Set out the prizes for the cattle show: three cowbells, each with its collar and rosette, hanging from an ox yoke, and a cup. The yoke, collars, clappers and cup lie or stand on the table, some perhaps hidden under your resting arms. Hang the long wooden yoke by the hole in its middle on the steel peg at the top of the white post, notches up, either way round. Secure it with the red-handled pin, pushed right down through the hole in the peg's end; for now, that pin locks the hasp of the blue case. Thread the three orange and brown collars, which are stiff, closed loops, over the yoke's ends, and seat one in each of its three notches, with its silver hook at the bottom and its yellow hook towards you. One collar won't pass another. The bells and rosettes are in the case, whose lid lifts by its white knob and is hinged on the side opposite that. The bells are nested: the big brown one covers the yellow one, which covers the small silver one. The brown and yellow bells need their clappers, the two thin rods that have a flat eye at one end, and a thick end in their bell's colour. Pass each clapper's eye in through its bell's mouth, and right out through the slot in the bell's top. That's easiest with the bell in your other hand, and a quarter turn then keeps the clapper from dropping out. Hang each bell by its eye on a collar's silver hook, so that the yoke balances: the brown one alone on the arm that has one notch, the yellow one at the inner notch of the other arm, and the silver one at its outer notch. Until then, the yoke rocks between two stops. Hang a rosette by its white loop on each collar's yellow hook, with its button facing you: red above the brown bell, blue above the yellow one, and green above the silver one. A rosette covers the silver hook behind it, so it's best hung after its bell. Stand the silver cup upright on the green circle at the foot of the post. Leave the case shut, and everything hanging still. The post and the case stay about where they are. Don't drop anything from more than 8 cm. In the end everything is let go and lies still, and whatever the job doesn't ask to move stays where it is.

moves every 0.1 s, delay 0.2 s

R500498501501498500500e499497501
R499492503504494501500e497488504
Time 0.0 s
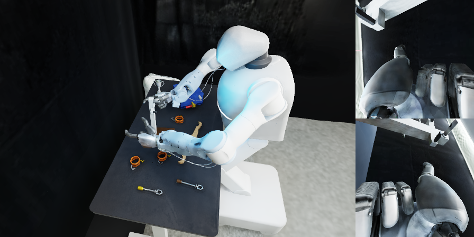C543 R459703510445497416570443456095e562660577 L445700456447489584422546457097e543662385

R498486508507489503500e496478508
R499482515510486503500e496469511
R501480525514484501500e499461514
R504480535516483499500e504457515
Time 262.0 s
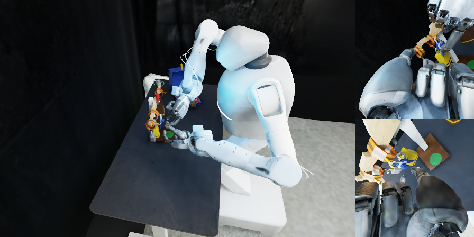C543 R490691456427568504517513598027e541608543 L488681430439474575483597519038e600668360

R523507501477509478500e504546545
R519503508475512478500e512551548
R515502518474514478500e522552550
R509501528475516479500e532551549
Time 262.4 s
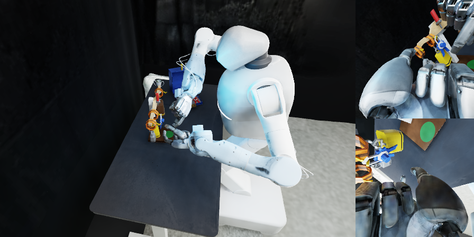C543 R500694456451586485538537585027e544626560 L488681430439474575483597519038e600668360

R505503538478518480500e541547546
R502506547481519482500e548538542
R501508553484519485500e552529538
R503510555487518488500e553519532
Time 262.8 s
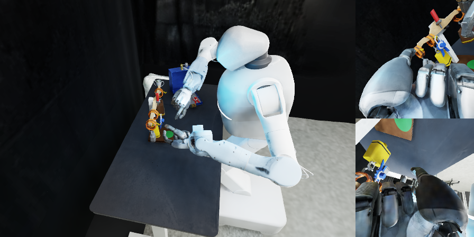C543 R502695472470588464569546555027e560645580 L488681430439474575483597519038e600668360

R505511554491516490500e550510526
R506510550494514492500e544502521
R507508542496511494500e536497515
R506506530498508496500e526496510
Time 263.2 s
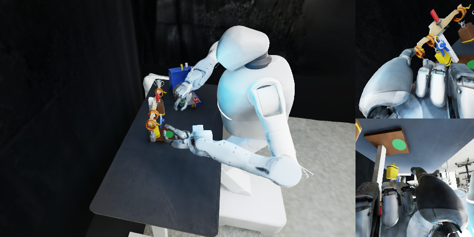C543 R504699494473587458587541529027e580652591 L488681430439474575483597519038e600668360

R504503517499505498500e515497505
R501501507e506499502
hold
hold
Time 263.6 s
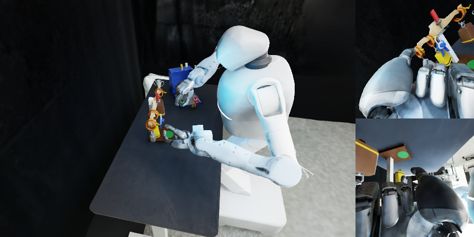C543 R506701503473587458590538521027e588651595 L488681430439474575483597519038e600668360

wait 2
R500502504498502499500e503500501
R498509518494510494500e511500503
R496519537490519489500e520499505
R497529555488527487500e527496506
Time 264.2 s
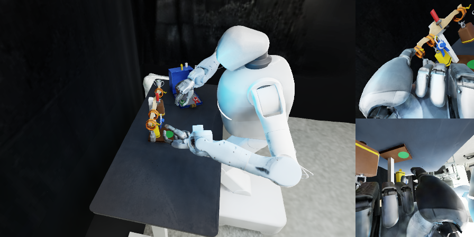C543 R506702506474586456593535513027e592650595 L488681430439474575483597519038e600668360

R501535570488533485500e530492506
R507538580490536484500e529487506
R513537583494535486500e524483505
R517532577497531488500e518482504
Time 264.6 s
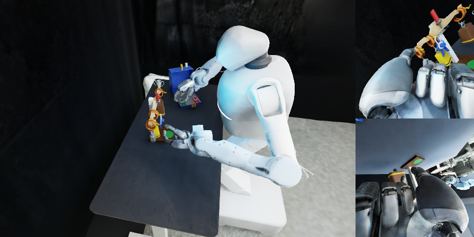C543 R506716535470584454592512463027e602647598 L488681430439474575483597519038e600668360

R517524561499524491500e512484503
R512514537500514495500e506490501
R504504514500505498500e502496500
R501500503
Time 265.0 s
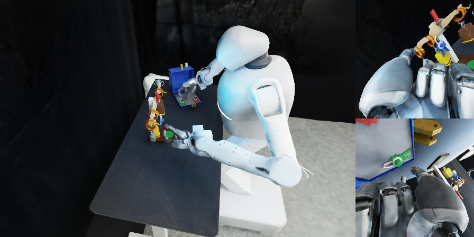C543 R513726561466586463574499432027e608642599 L488681430439474575483597519038e600668360

hold
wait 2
R499506499
R498512498
R497514497500499500500
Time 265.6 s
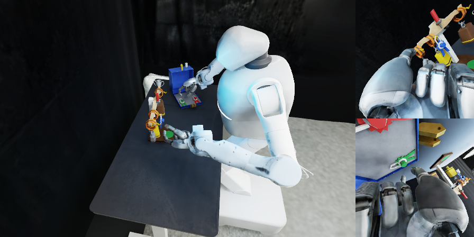C543 R513727562466587463573499432027e608642599 L488681430439474575483597519038e600668360

R497513498
R498511497
R499506498
R500505499
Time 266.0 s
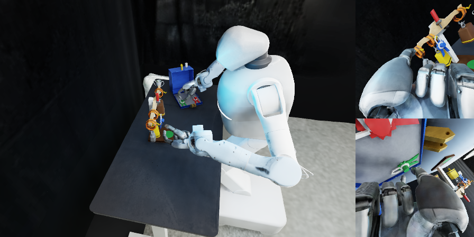C543 R511733561467587463574499432027e607646598 L488681430439474575483597519038e600668360

R499506499
R499507498
R499507498
R499504499500499500471
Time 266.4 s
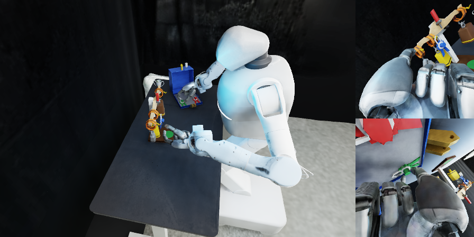C543 R511735561467587463574499432027e606648598 L488681430439474575483597519038e600668360

R500501499500499500471
R500500499500500500487
R500500500500500500487
R500500500500500500487
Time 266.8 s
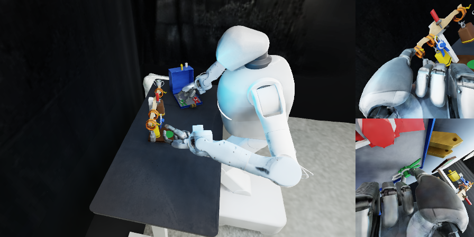C543 R511736560467587463574499433017e606649597 L488681430439474575483597519038e600668360

R500494500
R500488500
R500489501
R500489501
R500487500
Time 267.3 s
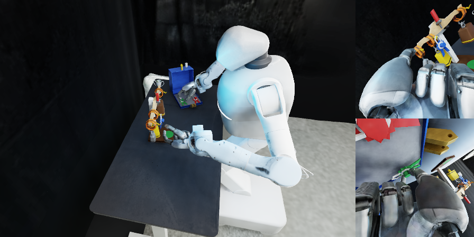C543 R511733560467587462574499433017e607647598 L488681430439474575483597519038e600668360

R500489500
R500495501
hold
hold
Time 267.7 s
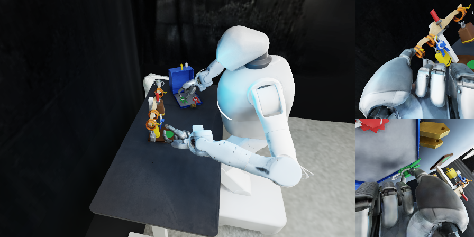C543 R511729560467587462574499433017e607644598 L488681430439474575483597519038e600668360

hold
L499501495498500501500e500496498
L496502481493500503500e500486491
L492502465487501506500e499472484
L490500456482503508500e495460480
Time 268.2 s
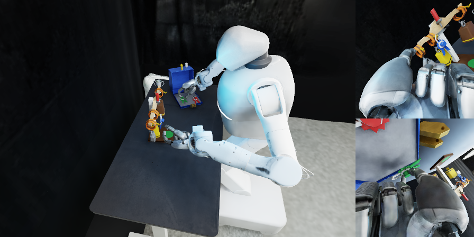C543 R511729560467587463574499433017e607644598 L487681427440476576481597515038e600663358

L489494458478507510500e489451480
L487486468476512512500e481447483
L485481483477517512500e471446488
L485480502480521510500e463450495
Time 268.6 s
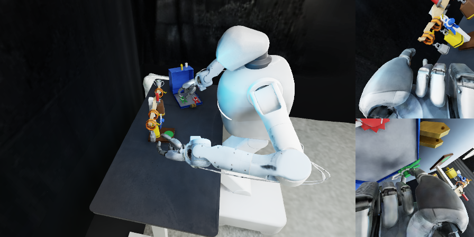C543 R511729560467587463574499433017e607644598 L482678409450493587465593488038e594646352

L487481519483524509500e459458501
L490485531487524507500e458467506
L494492536491522505500e462477509
L497493532495517504500e470486509
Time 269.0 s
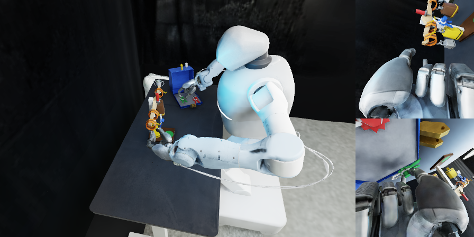C543 R511729560467587463574499433017e607644598 L476669415482511598447582481038e580628351

L500498521498510501500e482493506
L500500508499504500500e493498503
hold
hold
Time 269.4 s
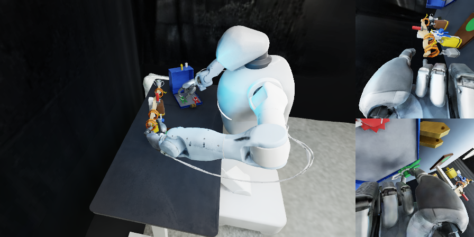C543 R511729560467587463574499433017e607644598 L475667424498515599441580486038e571623353

hold
hold
R496498489499497501490e498504499
R488492458497489505490e491516497
R480481420495480510490e481528493
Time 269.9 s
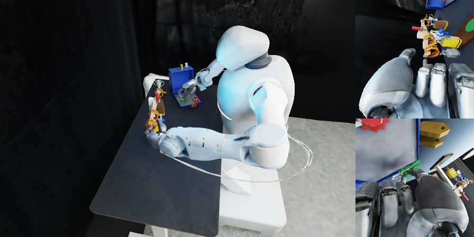C543 R510728559467586462575499434017e605647598 L475668424498515599441580486038e571623353

R478466390495472515490e469534488
R482450371496465520490e457534483
R494440368499463523490e449528478
R509437375501464525490e445519474
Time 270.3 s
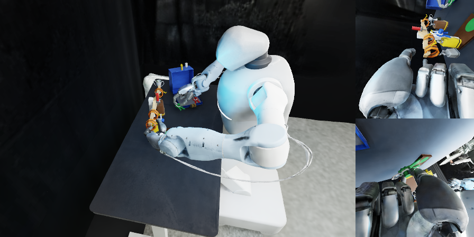C543 R502715515469576443594515469017e594657593 L475668424498515599441580486038e571623353

R520444397503468524490e450509475
R523457425504475519490e460502478
R517475456502485512490e476499486
R507491483500494505490e490499494
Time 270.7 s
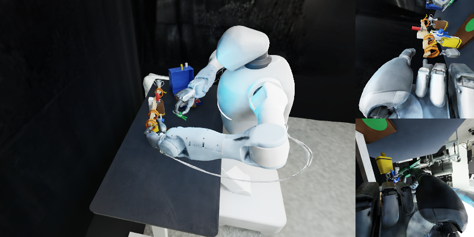C543 R508691470474570433587547515017e576663585 L475668424498515599441580486038e571623353

R501498497
hold
hold
hold
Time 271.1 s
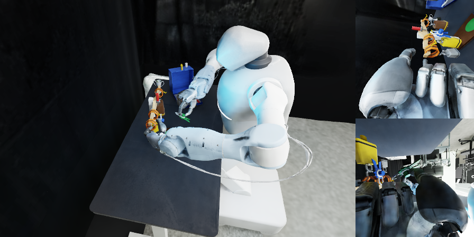C543 R510689466474569432584551520017e569662581 L475668424498515599441580486038e571623353

R497500496501499502490e494499497
R489499484503498507490e480495488
R480496470506496514490e463489476
R475494459510494521490e452479466
R473492455512492525490e450469458
R473490457514491528490e455460455
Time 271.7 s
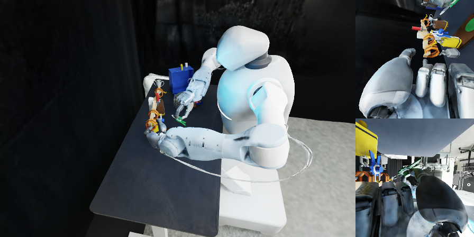C543 R502688455464569437571564530017e557656572 L475668424498515599441580486038e571623353

R475488464514492528490e464457457
R480488473512493523490e476462464
R487491485508496515490e487476478
R496497494503498506490e496491491
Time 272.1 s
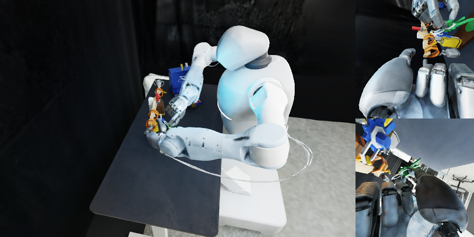C543 R491684439445564446538577552017e542643557 L475668424498515599441580486038e571623353

hold
hold
hold
hold
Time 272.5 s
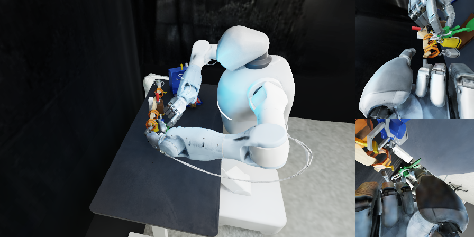C543 R490683438443562447533577554017e540638554 L475668424498515599441580486038e571623353

R500500503
R500501507
R500501506
R498502502
R496503500
R497502500
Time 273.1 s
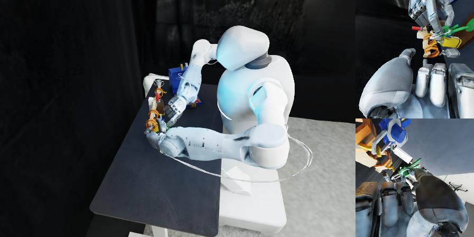C543 R489684440442562447533577554017e540638555 L475668424498515599441580486038e571623353

R497502500
R496502500
R497502500
R497502500
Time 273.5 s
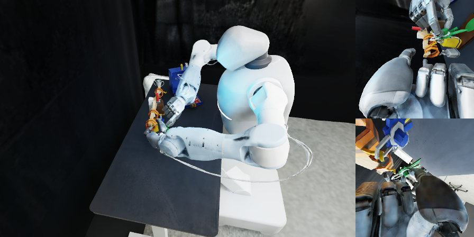C543 R487685440442562447533577554017e540639554 L475668424498515599441580486038e571623353

R497502500
R497502500
R498502500
R499503500
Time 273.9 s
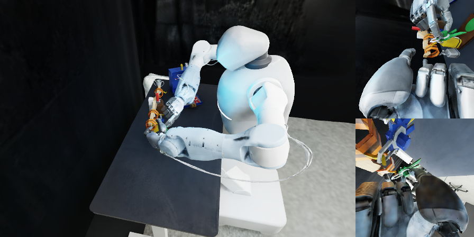C543 R486685440442562447533577554017e540639553 L475668424498515599441580486038e571623353

R498503500
R498503500
R498503500
R498502500
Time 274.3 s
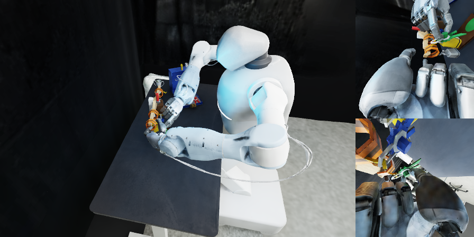C543 R485686440442562447533577554016e540640553 L475668424498515599441580486038e571623353

R500502500
R501503500
R502504500
R501503500
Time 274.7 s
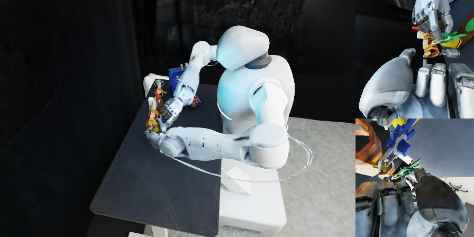C543 R485687440443562447533577554016e539640553 L475668424498515599441580486038e571623353

hold
hold
hold
hold
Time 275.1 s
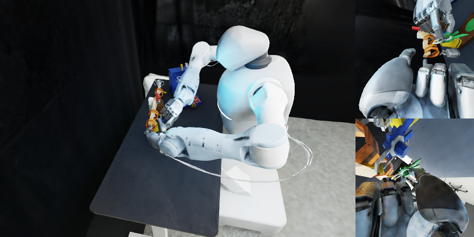C543 R485688440443562447533577554016e539640553 L475668424498515599441580486038e571623353

R500500500500500500519
R500500500500500500519
R500500500500500500511
hold
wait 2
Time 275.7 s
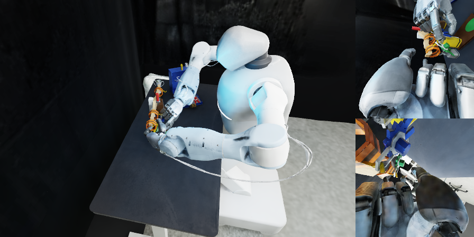C543 R485688440443562447533577554029e539640553 L475668424498515599441580486038e571623353

hold
hold
hold
hold
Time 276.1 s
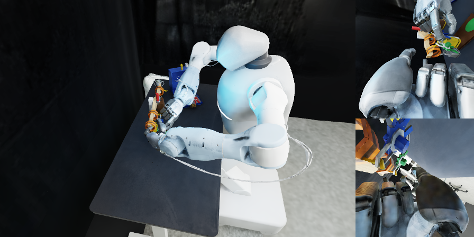C543 R485688440443562447533577554029e539640553 L475668424498515599441580486038e571623353

hold
hold
R511498504500496502500e503499508
R537495512502487505500e510497525
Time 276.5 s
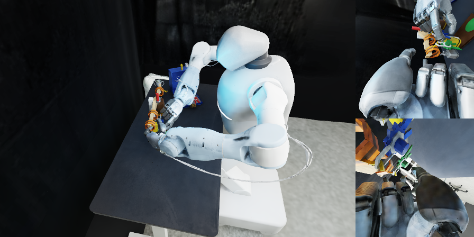C543 R485688440443562447533577554029e540640555 L475668424498515599441580486038e571623353

R554493519504481507500e516495535
R543494516503485507500e514496528
R517497508501494503500e506498512
R502499502
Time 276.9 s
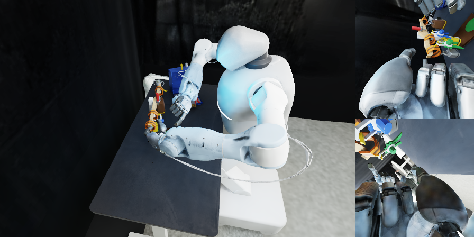C543 R503686446450559437513577563029e544639562 L475668424498515599441580486038e571623353

hold
hold
hold
R500503503501500499500e501499501
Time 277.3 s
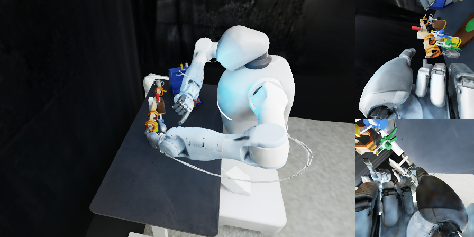C543 R504686446450559437512577563029e545639564 L475668424498515599441580486038e571623353

R498510511503501498500e502496504
R495519522507502496500e503491507
R494527533510504494500e505487510
R492533545511505492500e508484513
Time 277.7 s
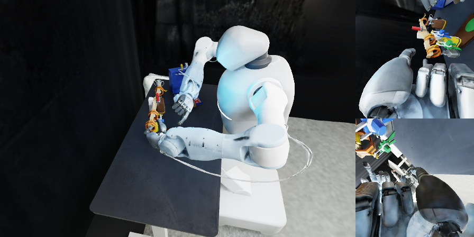C543 R503690451452565441516573567029e546636566 L475668424498515599441580486038e571623353

R492537557513507489500e510481515
R492537568513509488500e513479517
R495535577513511487500e516478518
R498531585512514485500e520477520
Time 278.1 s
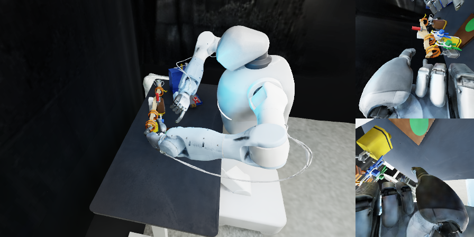C543 R500706475458581459534556576029e551629572 L475668424498515599441580486038e571623353

R503527590510516484500e523478520
R509522590508518484500e525479520
R514516588505519484500e527481519
R521512583502520485500e529484519
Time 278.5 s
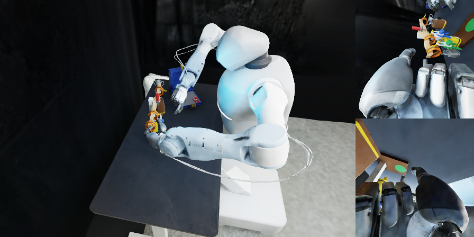C543 R502718514473595481563532571029e560620581 L475668424498515599441580486038e571623353

R526509576500521486500e531487518
R530507568497522486500e531490516
R531505558495521488500e530493515
R532504547493520490500e529496513
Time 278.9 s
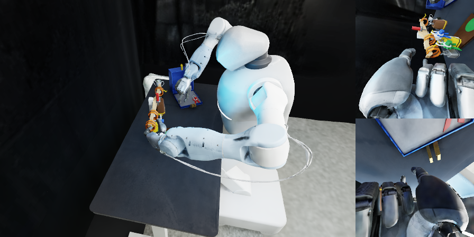C543 R514723548491599487587514547029e573614588 L475668424498515599441580486038e571623353

R532504538492519491500e527499511
R530504530492517492500e525501510
R526504523492515494500e522502508
R522504516492513496500e518503506
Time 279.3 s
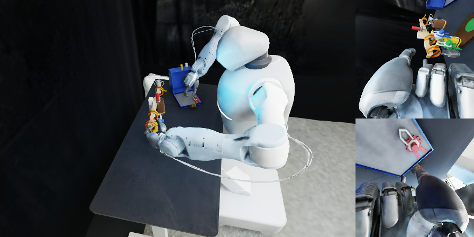C543 R528725565500597476598504518029e584612593 L475668424498515599441580486038e571623353

R518503511493510497500e514503505
R513502507495507497500e510502503
R507501504498504498500e506501502
R503501501e502500501
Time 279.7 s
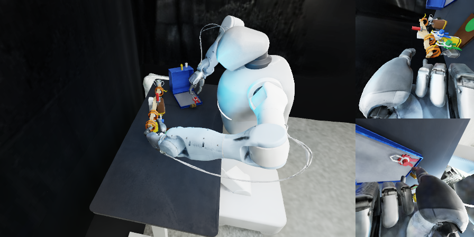C543 R536726570501594466600500503029e591613595 L475668424498515599441580486038e571623353

hold
hold
hold
hold
